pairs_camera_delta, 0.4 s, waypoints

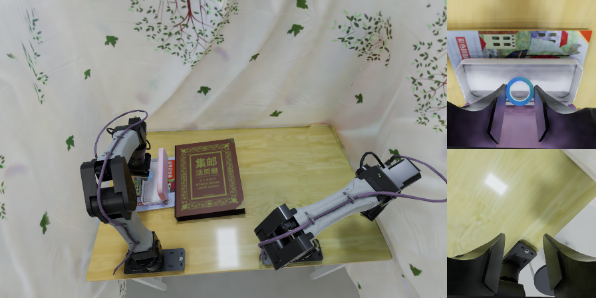R 404 172 753, 36 25 90, 66 61 -43, 52. L -306 96 951, -32 57 76, -8 -81 57, 36. Camera 908, -3 -56 -83

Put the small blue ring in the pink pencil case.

R: position x=+0 y=+0 z=+0 grip=+1 | L: position x=+4 y=+17 z=+27 rotation rx=+0.9 ry=+0.9 rz=-0.7 grip=-10
